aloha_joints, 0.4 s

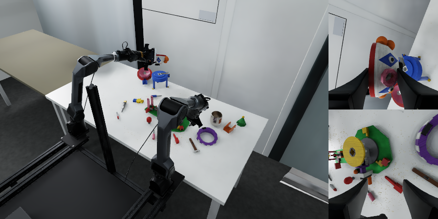R joints 0 97 -61 34 51 -8, 350 -208 135, 22 40 -89, -17 -88 -44, 59. L joints -11 108 -94 15 13 55, 574 196 297, 91 -9 -41, -42 -28 -86, 46. Camera -458 -636 948, 63 45 -63, 59 -81 1
[-0.193, 1.881, -1.635, 0.269, 0.226, 0.954, 0.47, 0.002, 1.688, -1.064, 0.585, 0.890, -0.136, 0.59]

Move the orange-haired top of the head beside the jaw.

[-0.097, 1.873, -1.472, 0.159, 0.009, 1.057, 0.33, 0.002, 1.688, -1.064, 0.585, 0.890, -0.136, 0.59]
